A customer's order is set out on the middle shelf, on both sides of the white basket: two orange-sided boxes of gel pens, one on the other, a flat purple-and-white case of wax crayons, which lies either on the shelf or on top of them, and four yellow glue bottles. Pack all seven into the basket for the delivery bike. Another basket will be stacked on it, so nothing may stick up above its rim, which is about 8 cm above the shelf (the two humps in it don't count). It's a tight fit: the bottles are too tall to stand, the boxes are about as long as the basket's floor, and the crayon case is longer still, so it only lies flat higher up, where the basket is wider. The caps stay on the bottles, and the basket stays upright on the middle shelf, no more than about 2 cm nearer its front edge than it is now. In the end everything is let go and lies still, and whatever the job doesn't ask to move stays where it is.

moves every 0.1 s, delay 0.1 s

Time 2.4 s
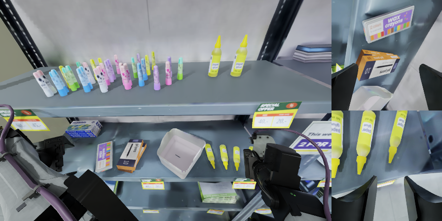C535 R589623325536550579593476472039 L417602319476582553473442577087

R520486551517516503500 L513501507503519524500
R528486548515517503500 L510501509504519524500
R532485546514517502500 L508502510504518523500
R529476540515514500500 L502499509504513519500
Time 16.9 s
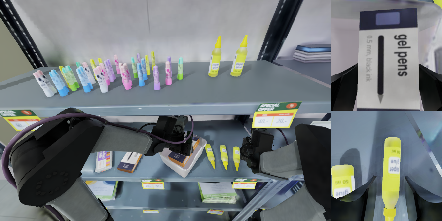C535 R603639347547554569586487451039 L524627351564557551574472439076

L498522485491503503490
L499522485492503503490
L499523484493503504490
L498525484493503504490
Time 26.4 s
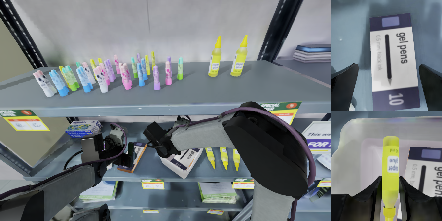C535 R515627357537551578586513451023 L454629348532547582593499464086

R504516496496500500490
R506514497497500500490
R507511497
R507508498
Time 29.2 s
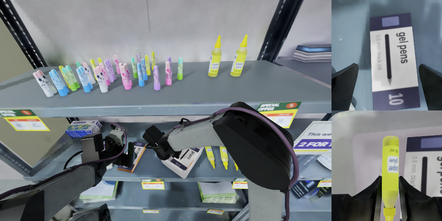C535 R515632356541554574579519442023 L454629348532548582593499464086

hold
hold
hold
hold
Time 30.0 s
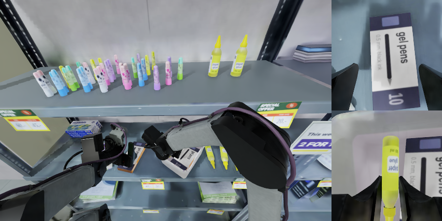C535 R515631356542553574579517442023 L454629348532548582593499464086

R500500500500500500506
hold
hold
hold
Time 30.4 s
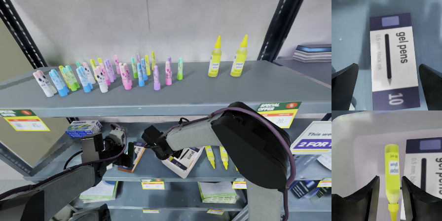C535 R515631356543552574579517442032 L454629348532548582593499464086

hold
R501489496502501499500
R502478492505502497500
R507466490507500493500
R513458489508499490500
R525446493511498490500
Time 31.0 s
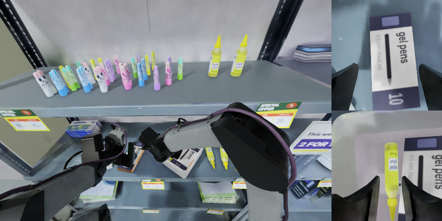C535 R515628354545548575581515443032 L454629348532548582593499464086

R535438497513498491500
R549442497511498491500
R554449498510499491500
R555467496507499492500
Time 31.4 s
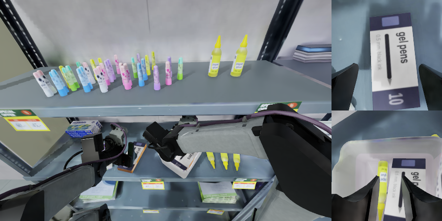C535 R524613352546537581583514447032 L454629348532548582593499464086

R550482493505498493500
R541491492503496494500
R538496492502494497510
R536497493501492499510
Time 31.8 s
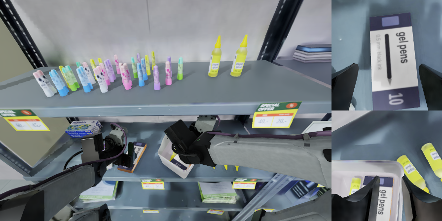C535 R541609348549531582584507447034 L454629348532548582593499464086

R530499494501491501506
R527504497500489502500
R525510498499487503500
R523513499499486503500
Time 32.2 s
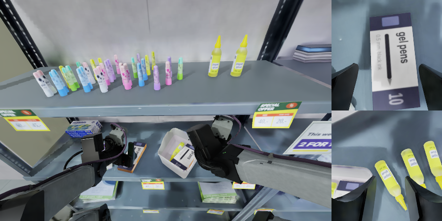C535 R555611344547532582586504449041 L454629348532548582593499464086

R520515501498485503500
R517517503498484503500
R516517504498485503500
R516517505497484503500
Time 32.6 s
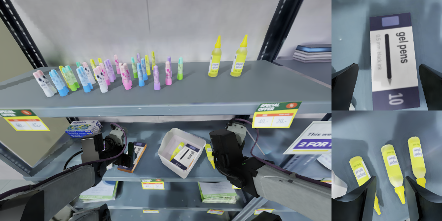C535 R567620341544540581588500452041 L454629348532548582593499464086

R514514508497483503500
R510508510499484503500
R507503510501486503500
R504500510502488503500
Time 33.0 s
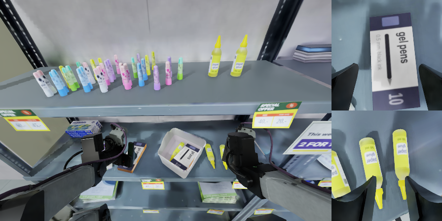C535 R576627340539549578590497456041 L454629348532548582593499464086

R506499508502491503500
R505497508503493502500
R503495509504493501500
R502494509504494501500
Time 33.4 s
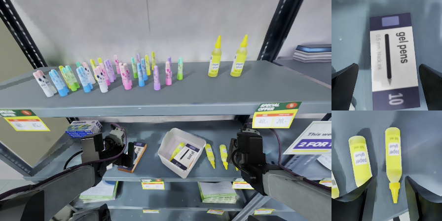C535 R581630339537553576591497458041 L454629348532548582593499464086

R503493510505494501500
R503491510506495501500
R503490511506495501500
R502489512506495500500
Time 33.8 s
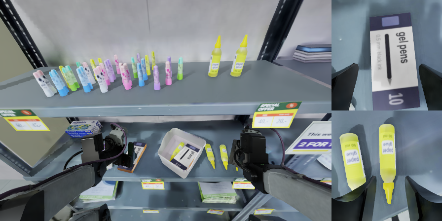C535 R583632338537556574590497458041 L454629348532548582593499464086

R501488512507495500500
R498485513508495500500
R498484514509495500500
R497484514509495500500
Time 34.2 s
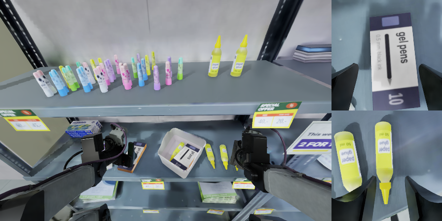C535 R584633338537558573590497457041 L454629348532548582593499464086

R497484514509494500500
R497484514509495500500
R498484513508495499500
R498485511507497499500
R500488508506498499500
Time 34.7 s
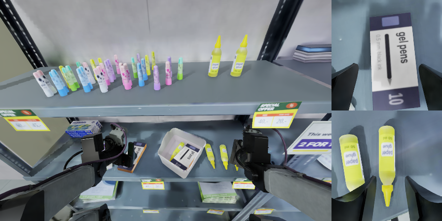C535 R584632339534556576592498460041 L454629348532548582593499464086

R500490506505499500500
R501494504
R500498501
hold
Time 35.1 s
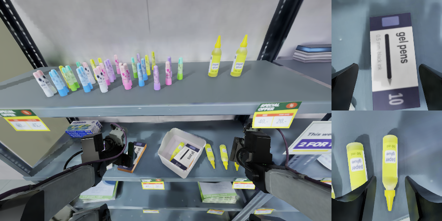C535 R584629341533552579592500462041 L454629348532548582593499464086

hold
hold
R502508506
R504513511
R505517514
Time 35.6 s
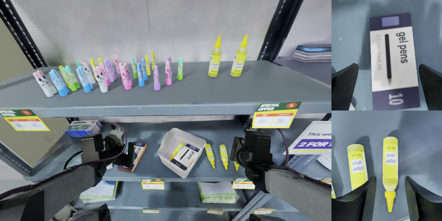C535 R584629342533551579592500461041 L454629348532548582593499464086

R504518511498501501500
R503512509
R502510508499500501500
R502509506
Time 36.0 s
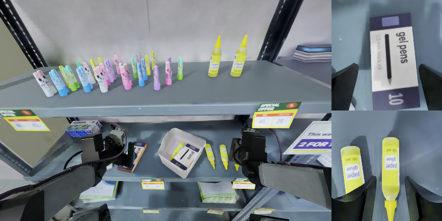C535 R585634345533554578592499461041 L454629348532548582593499464086

R502510503498500502500
R501512501497500501500
R501514500496500501500
R500514500495500501500
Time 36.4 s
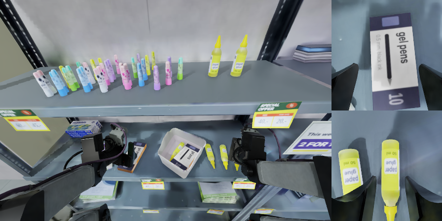C535 R585636346533554577592500461041 L454629348532548582593499464086

R500510500496500501500
R500507500
R500507499
R500508498
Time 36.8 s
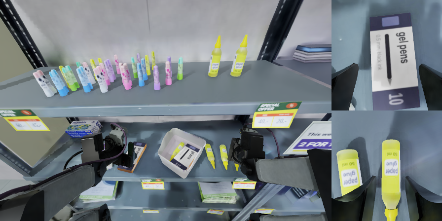C535 R585637347533556576592500461041 L454629348532548582593499464086

R500509497
R500507498
R500504498
R500502499
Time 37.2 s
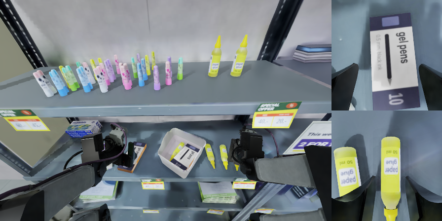C535 R585639346532557575592499461041 L454629348532548582593499464086

hold
hold
R500501499500500500474
R500501499500500500474
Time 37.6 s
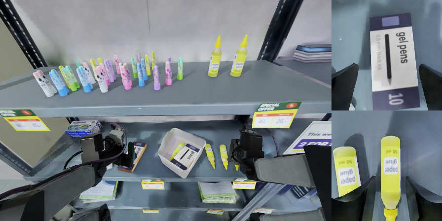C535 R585639346532558575592499461041 L454629348532548582593499464086

R500501500500500500485
R500501499500500500490
R500501499500500500490
R500501499500500500490
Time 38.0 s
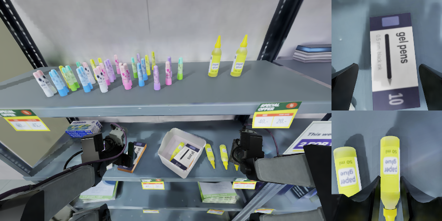C535 R585639346532558575592499461027 L454629348532548582593499464086

R499494491498503500490
R497487482497505500490
R490481473499508499490
R485478467502512498490
R474480466504512498490
R470486463504512498490
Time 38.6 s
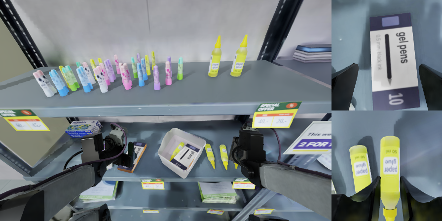C535 R580629343534552578591501459027 L454629348532548582593499464086

R469483467505512499490
R472478472507513499490
R473474475508513499490
R472465480510512500490
